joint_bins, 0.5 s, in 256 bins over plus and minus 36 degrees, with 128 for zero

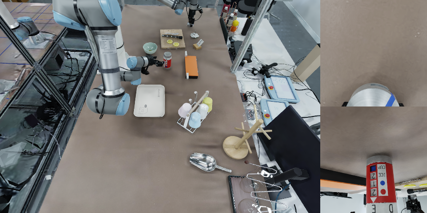R joints 8 -72 93 -11 60 -157, 353 -52 127, 61 67 -42, -73 68 0, 87. L joints -70 -113 -57 -122 -132 318, 645 683 41, 0 0 -100, 23 -97 0, 72. Camera 413 -1138 1000, -3 58 -81, 100 6 0

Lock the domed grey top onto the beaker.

128 128 128 128 128 128 254 108 132 86 184 122 154 93
